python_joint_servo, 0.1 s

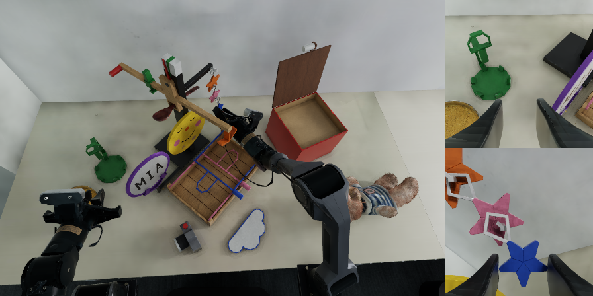R joints 25 123 -67 -15 -54 55, 520 -42 198, 83 55 0, 38 -58 -72, 37. L joints 1 32 -32 -1 36 1, 226 296 270, 83 1 -56, 0 -100 -1, 24. Camera -3 4 895, 48 -5 -88, -7 -100 2
right.servo_j([0.432, 2.141, -1.167, -0.261, -0.949, 0.964])
right.gripper.move(0.037)
left.servo_j([0.012, 0.551, -0.550, -0.026, 0.624, 0.020])
left.gripper.move(0.024)

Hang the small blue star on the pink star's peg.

right.servo_j([0.437, 2.142, -1.170, -0.247, -0.939, 0.958])
right.gripper.move(0.027)
